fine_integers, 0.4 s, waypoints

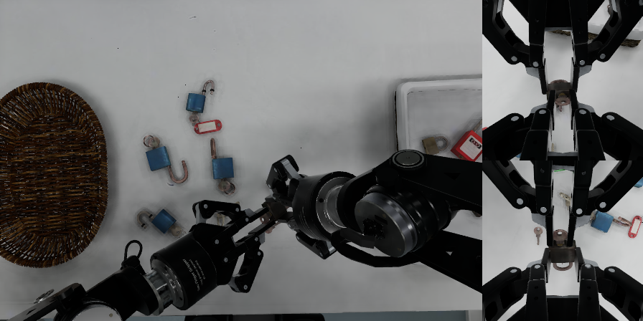R 313 -38 123, 0 34 -94, 86 47 17, 31. L 295 -12 129, 44 -70 -56, -89 -44 -16, 17. Camera 311 5 703, 12 2 -99, 1 -100 -2
31297,-3784,12258,-14632,-25492,-4431,3088,29506,-1231,12866,20525,-13999,12146,1675

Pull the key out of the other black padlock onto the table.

31247,-3766,12253,-14607,-25500,-4413,0,27612,803,14825,20519,-13957,12115,0
